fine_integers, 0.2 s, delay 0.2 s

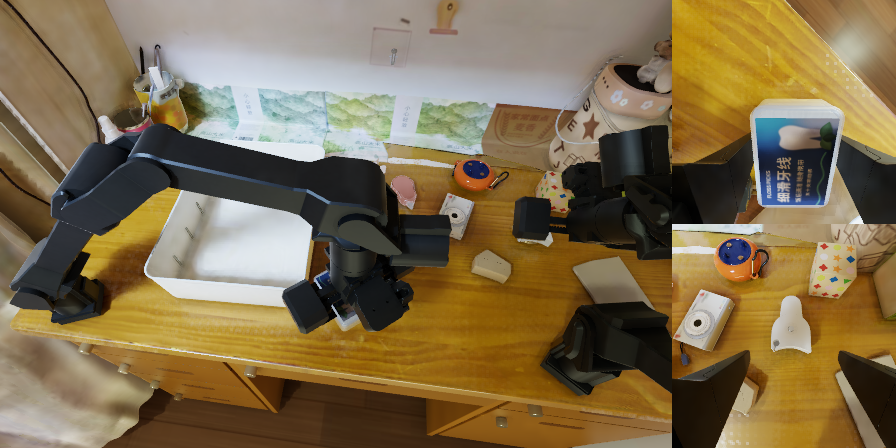R 198 -382 95, 55 -1 -84, -1 -100 0, 82. L 38 -54 63, 0 0 -100, -63 78 0, 57. Camera -186 -62 566, 59 8 -81, 13 -99 0
19762,-38206,9514,30050,-164,8965,8162,3839,-5374,6283,-10452,29603,11,5750

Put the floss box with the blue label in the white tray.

19749,-38187,9500,30052,-160,8955,8169,3835,-5316,9416,-10454,29607,-17,1685
